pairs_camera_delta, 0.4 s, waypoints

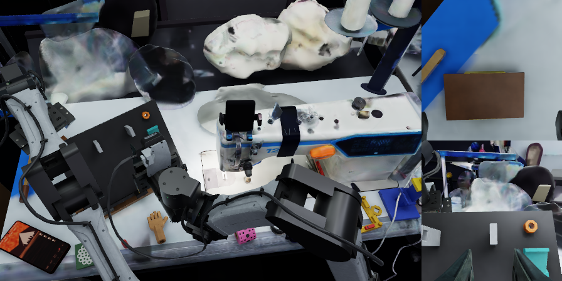R -157 13 769, -55 -69 48, 84 -44 32, 33. L -434 -11 921, -20 37 91, 66 -64 40, 98. Camera 820, 0 -58 -81

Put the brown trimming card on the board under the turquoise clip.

R: rotation rx=+0.0 ry=-0.1 rz=+0.0 grip=+1 | L: position x=+3 y=+22 z=+18 rotation rx=-4.0 ry=+0.5 rz=+0.0 grip=+1
